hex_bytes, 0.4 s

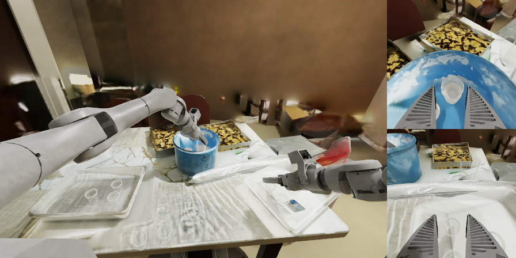R 344 501 505, -16 70 70, 97 0 23, 68. L 33 461 746, 32 78 54, 86 0 -51, 72. Base. Camera 586, 0 46 89, 100 0 0

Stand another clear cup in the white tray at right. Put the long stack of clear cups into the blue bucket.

9037EB5BF8037F77FF6B19577E33F48027FD7F361B800800800
